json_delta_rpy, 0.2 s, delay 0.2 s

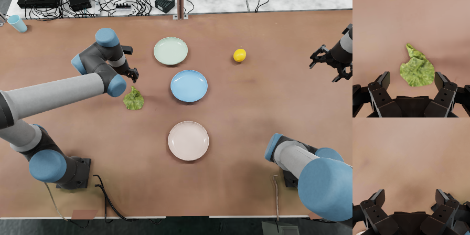R 326 -531 326, -1 -1 -100, -68 -73 1, 85. L 432 282 142, 0 0 -100, -18 -98 0, 75. Camera -133 9 1024, 38 3 -93, 0 -100 -3

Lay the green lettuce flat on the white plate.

{"left": {"position": {"x": -0.2, "y": 0.0, "z": 1.0}}}
